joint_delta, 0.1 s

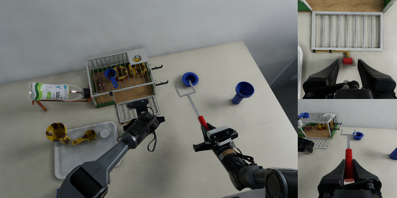R joints -16 94 -5 -24 -58 3, 299 -310 104, 90 10 -42, 12 -99 1, 18. L joints -50 148 -125 17 60 -60, 397 -85 22, 37 2 -93, 4 -100 0, 46. Camera 68 -40 864, 46 -10 -88, -21 -98 0

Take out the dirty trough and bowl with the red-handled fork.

R500500500500500500486 L505508498500489502499
